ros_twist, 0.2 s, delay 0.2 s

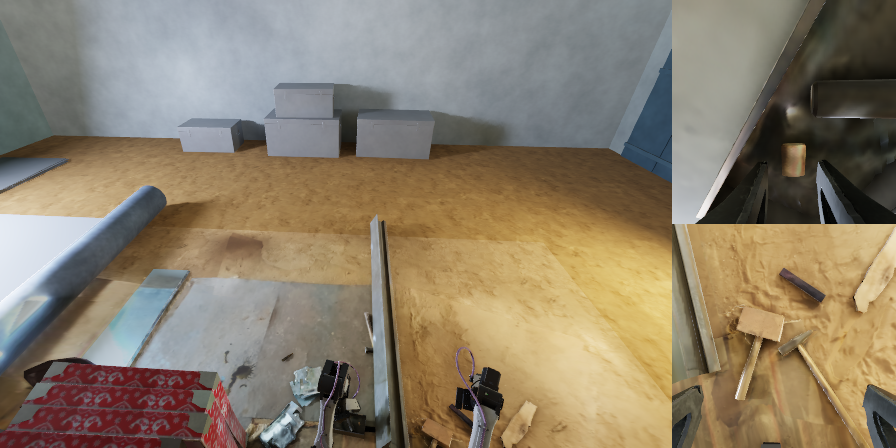R 277 -270 431, 46 0 -89, 0 -100 0, 90. L 279 243 34, -1 1 -100, -79 -61 1, 26. Camera -512 7 1625, 81 26 -53, 30 -95 0

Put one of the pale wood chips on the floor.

right_twist: {linear: {x: 0.000, y: 0.000, z: 0.000}, angular: {x: 0.00, y: 0.00, z: 0.00}}
right_gripper: {position: 0.090}
left_twist: {linear: {x: 0.001, y: 0.000, z: -0.025}, angular: {x: 0.00, y: 0.00, z: 0.00}}
left_gripper: {position: 0.026}
